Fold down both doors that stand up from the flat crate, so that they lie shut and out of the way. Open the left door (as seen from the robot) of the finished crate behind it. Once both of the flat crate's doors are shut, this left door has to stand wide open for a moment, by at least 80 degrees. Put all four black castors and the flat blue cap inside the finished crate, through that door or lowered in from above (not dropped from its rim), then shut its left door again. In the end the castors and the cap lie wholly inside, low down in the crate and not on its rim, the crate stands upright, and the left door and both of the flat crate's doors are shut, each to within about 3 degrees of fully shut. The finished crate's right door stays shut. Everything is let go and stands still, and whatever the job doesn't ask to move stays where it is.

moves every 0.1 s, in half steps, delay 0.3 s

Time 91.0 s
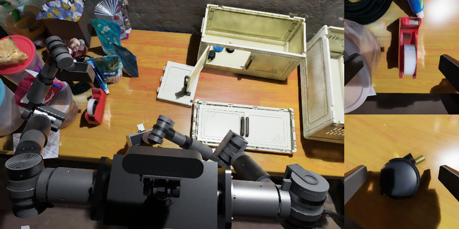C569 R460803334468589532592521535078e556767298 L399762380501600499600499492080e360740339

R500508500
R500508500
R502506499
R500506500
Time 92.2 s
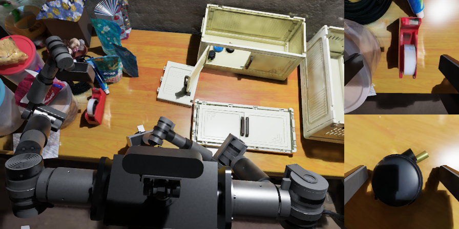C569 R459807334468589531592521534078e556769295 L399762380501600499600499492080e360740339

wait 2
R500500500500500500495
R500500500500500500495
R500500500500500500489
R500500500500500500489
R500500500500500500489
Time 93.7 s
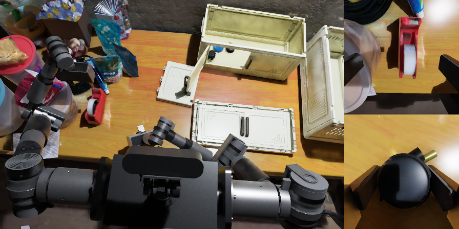C569 R459807335468589531592521534048e556769295 L399762380501600499600499492080e360740339

R508416503500500500505
R529404517
R552406528
R535448521
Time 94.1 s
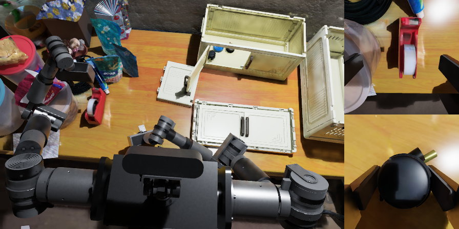C569 R461803334469590531592520533048e556768296 L399762380501600499600499492080e360740339

R507486510e508490521
Re504494513
R502498504
hold
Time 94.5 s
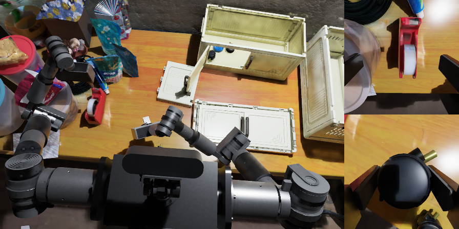C569 R467788337468589531592521534048e556764302 L399762380501600499600499492080e360740339

hold
R509494513503504501500e504504498
R536480554508512507500e520514490
R580466603515526513500e541528480
R638458639522540514500e558538469
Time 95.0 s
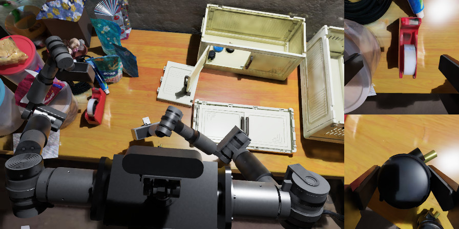C569 R467788337468589531591521535048e557764303 L399762380501600499600499492080e360740339

R698456657529548508500e570544461
R753462647529556499500e578542455
R783468617528558493500e577538453
R777470577525554488500e573532453
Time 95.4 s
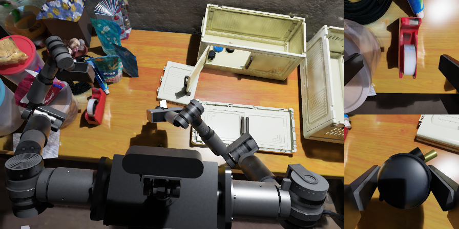C569 R484780358469582548595524520048e564769300 L399762380501600499600499492080e360740339

R734476540517544485500e557522463
R646486515509526491500e536512478
R556496501504510498500e515506490
R511500499
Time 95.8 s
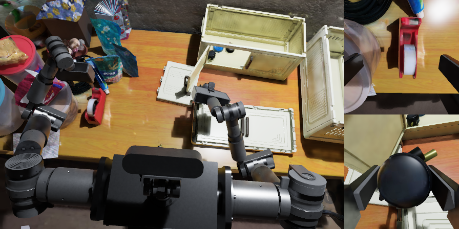C569 R546770386501568573597518482048e580777290 L399762380501600499600499492080e360740339

hold
hold
hold
R503502505500502500500e497498504
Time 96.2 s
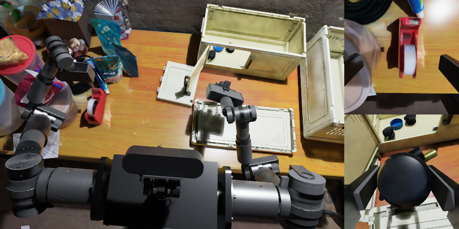C569 R559769387509566575596516475048e584778288 L399762380501600499600499492080e360740339

R507506519499506498500e495496509
R514510538499508498500e495492516
R521512556502512499500e493490521
R529518568502516499500e493488526
R533522580501516497500e489484532
R538526586502516495500e489480537
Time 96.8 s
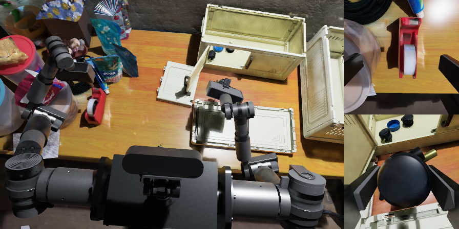C569 R561771392513566574595515471048e583777290 L399762380501600499600499492080e360740339

R540530590504518494500e488478539
R541534591503518492500e485474543
R540536590502516490500e485470546
R539536588502512490500e485468546
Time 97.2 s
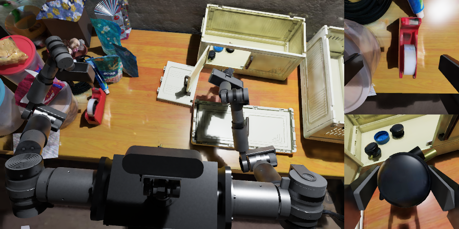C569 R569776410524563573590513459048e581774297 L399762380501600499600499492080e360740339

R534538583501510488500e484468544
R528540575501508488500e484466544
R520540568501504488500e484466539
R519538560501502488500e485466537
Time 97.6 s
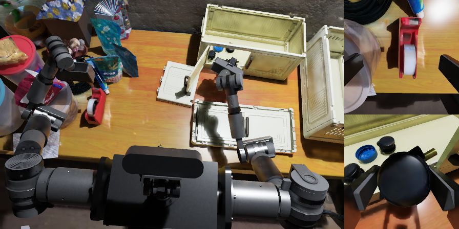C569 R578784429537559571586507449048e578768306 L399762380501600499600499492080e360740339

R511536550499500489500e486468534
R506534544499498489500e488468530
R501532538500496491500e488472526
R498528528498494492500e490476521
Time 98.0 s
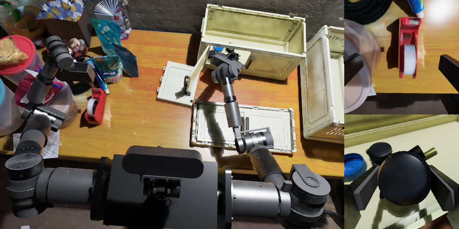C569 R583793443545555571584500446048e575761314 L399762380501600499600499492080e360740339

R496524520497496495500e493480517
R498518514498498496500e494484514
R498506510e496492506
Re498498501
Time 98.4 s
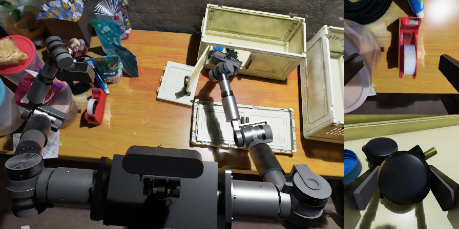C569 R584800450546552572586494449048e573756319 L399762380501600499600499492080e360740339

hold
hold
hold
hold
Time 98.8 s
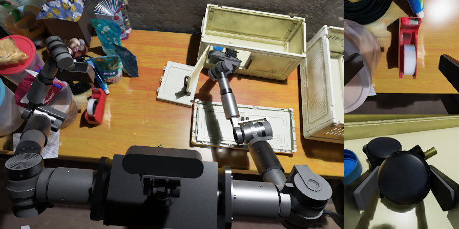C569 R584801452547551572586493450048e572753321 L399762380501600499600499492080e360740339

R500500500500500500514
R500500500500498500510
hold
hold
hold
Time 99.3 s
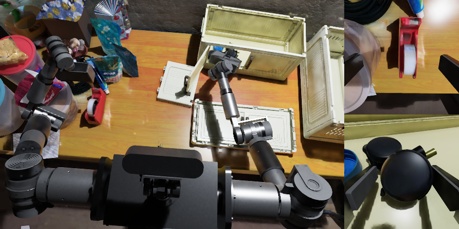C569 R584801452547551572586493450056e572753321 L399762380501600499600499492080e360740339

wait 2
R492488488
R486474476
R471468474493488504500
R463468476486474507500
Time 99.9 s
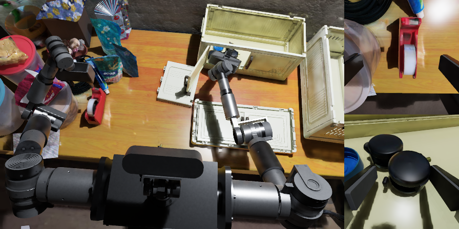C569 R583800452546551573587493450057e572754320 L399762380501600499600499492080e360740339

R466466477487472509500
R471466477487474509500
R483480488494486505500e521506498
R499494498e514502502
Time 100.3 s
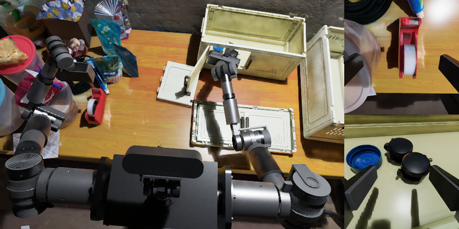C569 R576793447534558574593492464057e572759315 L399762380501600499600499492080e360740339

R504500500
hold
hold
R497500495e501502497
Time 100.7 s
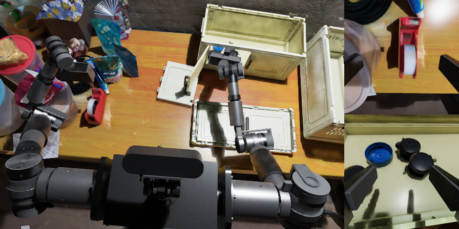C569 R573790445526562574596493472057e575761313 L399762380501600499600499492080e360740339

R488498481499498503500e505512488
R476494461500494504500e512524474
R462492441500490504500e518536460
R444496418499486507500e523542448
R427496398497480508500e525546438
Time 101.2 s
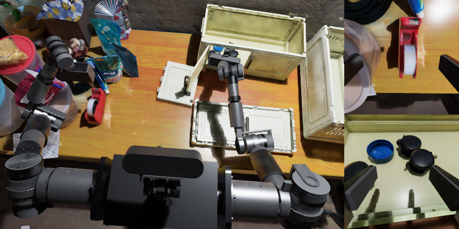C569 R572790443525563574596494473057e576762312 L399762380501600499600499492080e360740339

R416498379495474507500e526546431
R407500365495472507500e527542429
R405504357495470507500e529538428
R411506356494470505500e527532433
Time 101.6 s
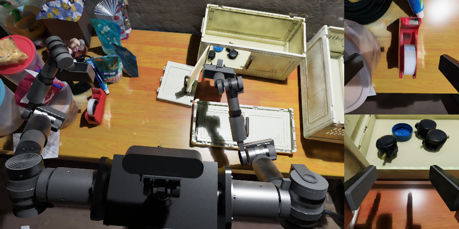C569 R560788426513564575599500484057e580771302 L399762380501600499600499492080e360740339

R428506368493472504500e521524443
R446504395495478503500e515518454
R469502437496488502500e509510473
R488500477e503504492
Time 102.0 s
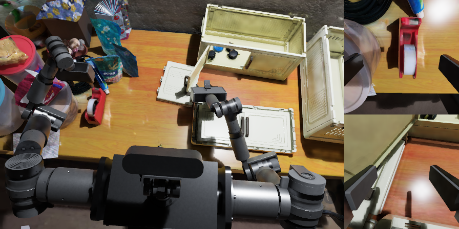C569 R537788393490569572600505508057e586779287 L399762380501600499600499492080e360740339

R498500496
hold
hold
hold
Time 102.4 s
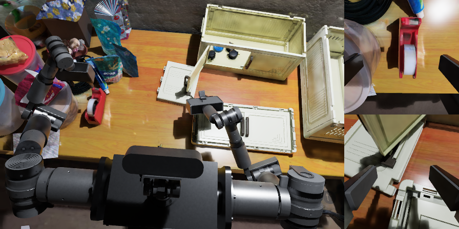C569 R531788381484570569598507516057e588781282 L399762380501600499600499492080e360740339

R476506487496496502500e494498505
R417518454481490507500e473492522
R351528406464480509500e447482546
R315526361456472506500e427470560
R325520326453470494500e417460566
R364516311454468480500e411450568
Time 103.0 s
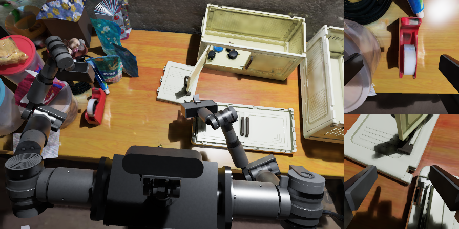C569 R519792373478577560597512521057e584779285 L399762380501600499600499492080e360740339

R414508322461470470500e415446562
R463504353472478462500e425448551
R492498394485484465500e439456535
R501494444494490479500e463472520
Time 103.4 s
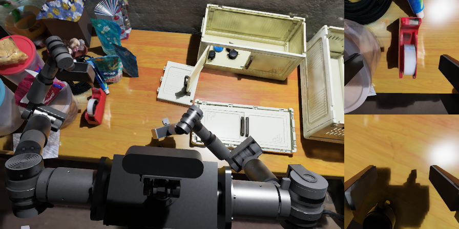C569 R489798334477595522593514535057e568772297 L399762380501600499600499492080e360740339

R500496482499496494500e487488509
hold
hold
hold
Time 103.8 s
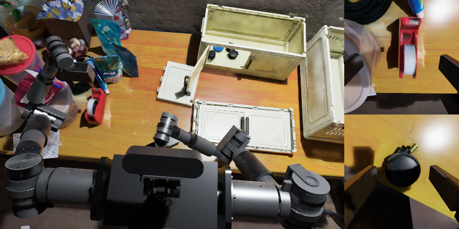C569 R486798315495599509590501543057e557764304 L399762380501600499600499492080e360740339

hold
R500508500500500500511
R500514500500500500511
R502516499
R501514497
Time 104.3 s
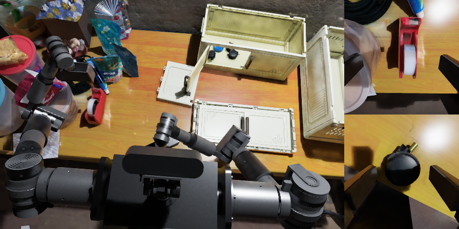C569 R487799315495599510590500543061e557764304 L399762380501600499600499492080e360740339

R500514500
R500512500
R502510499
R502510499
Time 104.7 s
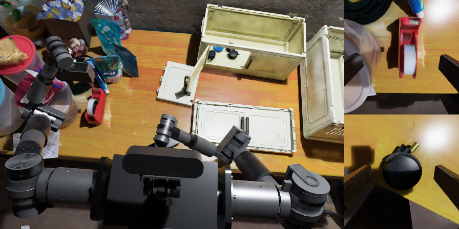C569 R487801315495599510590500543068e558765304 L399762380501600499600499492080e360740339

R500510500
R500508500e496508487
R501506497e495508485
R499506494
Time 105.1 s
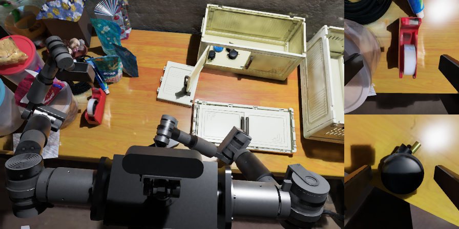C569 R487803315495599510590500543068e559766303 L399762380501600499600499492080e360740339

R499506498
R500506500
R500506500
R500508500
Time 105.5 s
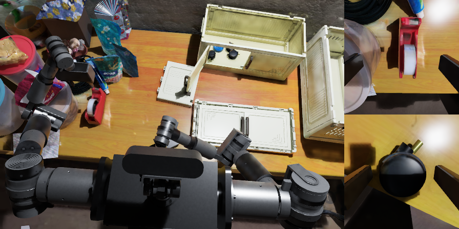C569 R487805315495599510590500543068e559767301 L399762380501600499600499492080e360740339

R500508500
R500506500
R500506500e495508485
R502506499e496508482
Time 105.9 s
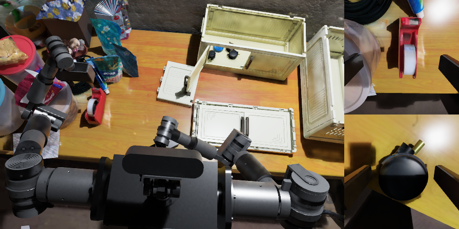C569 R486806315495599510590500543068e559767300 L399762380501600499600499492080e360740339

R500504496
hold
hold
hold
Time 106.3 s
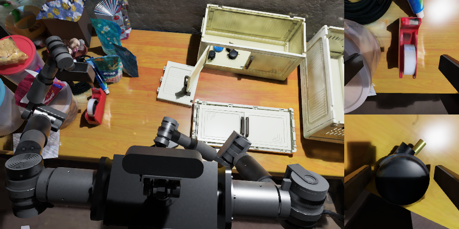C569 R487807315495599510590500543068e559768298 L399762380501600499600499492080e360740339

hold
R500500500500500500495
R500500500500500500495
R500500500500500500489
R500500500500500500489
R500500500500500500489
R500500500500500500489
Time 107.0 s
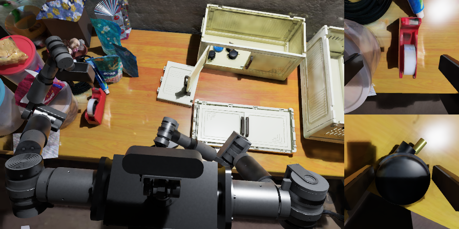C569 R487808315495599510590500543059e559769298 L399762380501600499600499492080e360740339

R500500500500500500489
R500500500500500500489
R500500500500500500489
R500500500500500500495
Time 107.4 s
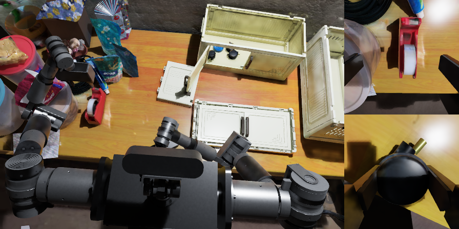C569 R487808315495599510590500543044e559769298 L399762380501600499600499492080e360740339

R500500500500500500495
R502458504500500500495
R505416506500500500505
R520404528
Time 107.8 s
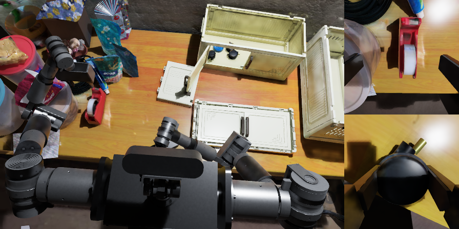C569 R487808315495599510590500543043e559768299 L399762380501600499600499492080e360740339

R538408546
R525448532e511470546
R504486513e507486523
R503500505
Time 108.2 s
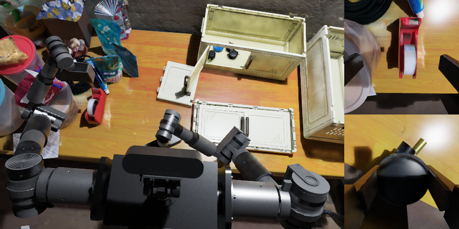C569 R491792317496600509590500543043e556764304 L399762380501600499600499492080e360740339

hold
hold
hold
R497502508500500504500e504504498
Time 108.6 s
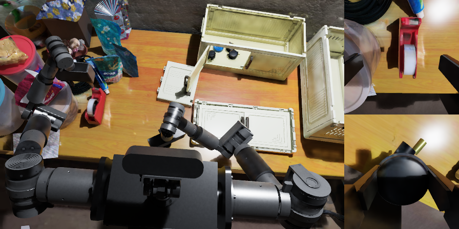C569 R493788321496599510590500543043e558761308 L399762380501600499600499492080e360740339

R493504530503504514500e519516488
R493508562508508525500e539532476
R506512593514512533500e558546464
R535512621522518536500e575556449
R573510643531524531500e585558438
R615508651539526521500e588552430
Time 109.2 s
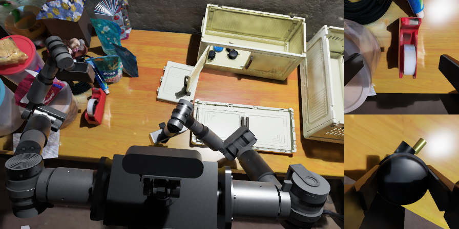C569 R491788331481597515591511541043e564765305 L399762380501600499600499492080e360740339

R651504644542528508500e589546423
R671500621542526499500e584536425
R669492593537522493500e573528431
R644494561528518489500e556516446
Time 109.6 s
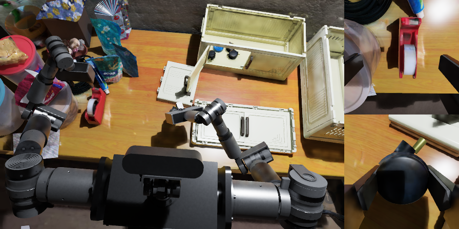C569 R507788363467583545593520531044e580776292 L399762380501600499600499492080e360740339

R589496532516510492500e535508467
R535502507504504496500e513502487
R509502500
hold
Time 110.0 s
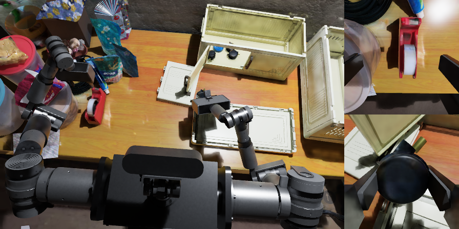C569 R538786381479569569597508521044e594781280 L399762380501600499600499492080e360740339

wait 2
R504500512501502502500e498498505
R511500541500506504500e494494519
R525502577500510504500e487488538
R538500608502516508500e485482550
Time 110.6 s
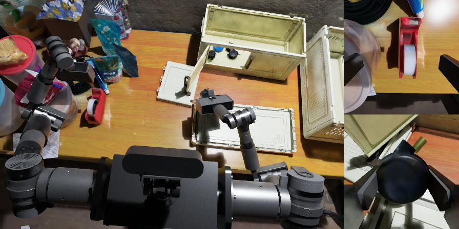C569 R541786382480568570598507521044e595781280 L399762380501600499600499492080e360740339

R547500626501518511500e481476561
R551502635501520511500e480470568
R551504635502520513500e479466571
R547504626501518515500e478462569
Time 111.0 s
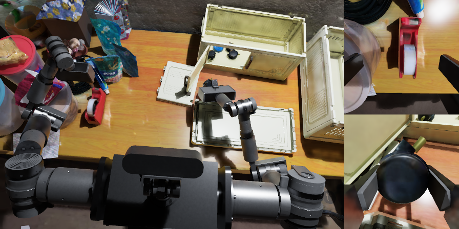C569 R547787400483567572599512512044e593779287 L399762380501600499600499492080e360740339

R540506612498516514500e478460564
R530508597499514512500e480460559
R520504577501512511500e484466548
R511504555500508509500e486472536
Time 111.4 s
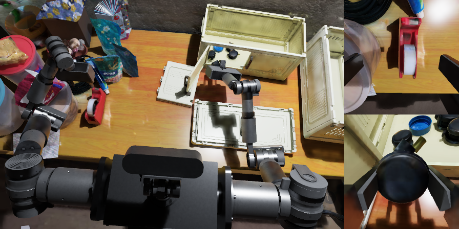C569 R558789428488565575598522497044e589772300 L399762380501600499600499492080e360740339

R504504531499504507500e491482522
R501500511e495492509
hold
hold
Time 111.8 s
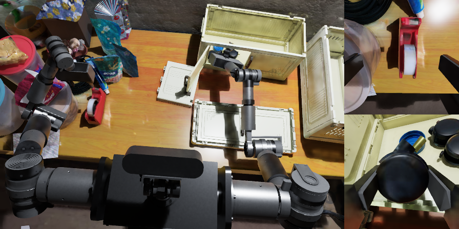C569 R562790443489564576595528490044e585766309 L399762380501600499600499492080e360740339

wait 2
R507508505496500497500e498492510
R525528514487498491500e492476529
R534544519477496485500e483456546
R525550514472492485500e479446553
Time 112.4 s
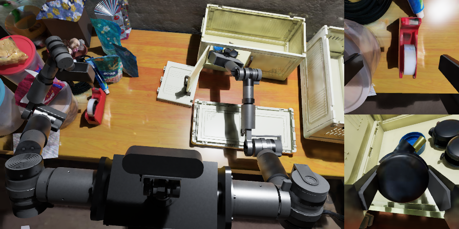C569 R563790443489564576595529490044e585765310 L399762380501600499600499492080e360740339

R506540508475490490500e481448547
R496522502484492495500e488464530
R495504503e495486512
hold
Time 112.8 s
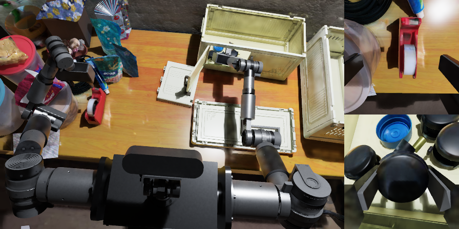C569 R569799446493576564598517490044e582757318 L399762380501600499600499492080e360740339

hold
hold
hold
R500500500500500500514
